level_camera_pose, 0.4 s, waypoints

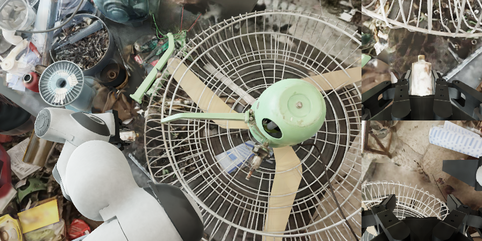R 540 822 51, 1 100 1, -4 1 -100, 85. L -344 1062 195, 33 94 5, 12 1 -99, 31. Camera 1140, -15 96 22, 99 15 0
R635705263501600501496501400085 L414766299533594505512501401031

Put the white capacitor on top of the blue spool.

L393731315529594517550501413000
